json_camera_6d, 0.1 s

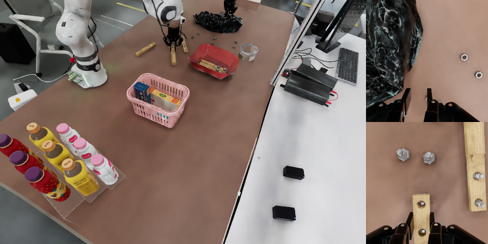R -71 -510 1379, -8 59 80, 99 -2 11, 26. L 333 -794 1471, -6 59 80, 45 73 -51, 29. Camera 852, 6 -59 -80
{"right": {"position": [-0.071, -0.510, 1.379], "rotation": [-0.083, -0.808, 0.583, 0.994, -0.022, 0.111], "gripper": 0.026}, "left": {"position": [0.333, -0.794, 1.471], "rotation": [0.891, -0.333, 0.308, 0.450, 0.735, -0.508], "gripper": 0.029}}

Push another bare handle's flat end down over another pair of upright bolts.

{"right": {"position": [-0.073, -0.508, 1.383], "rotation": [-0.087, -0.809, 0.581, 0.994, -0.030, 0.107], "gripper": 0.000}, "left": {"position": [0.334, -0.794, 1.471], "rotation": [0.891, -0.333, 0.308, 0.450, 0.735, -0.508], "gripper": 0.030}}
